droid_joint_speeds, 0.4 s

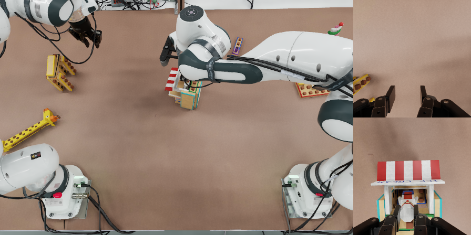R joints 53 23 -3 -98 2 123 -24, 414 -11 194, 0 0 -100, 96 -27 -1, 24. L joints 22 14 -36 -113 11 124 -8, 582 418 203, -1 0 -100, -19 -98 0, 44. Camera -89 23 1038, 35 1 -94, 0 -100 -1

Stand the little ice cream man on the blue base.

[0.00, 0.03, 0.00, -0.02, 0.00, 0.06, 0.00, 1.00, 0.00, 0.00, 0.00, 0.00, 0.00, 0.00, 0.00, 0.52]
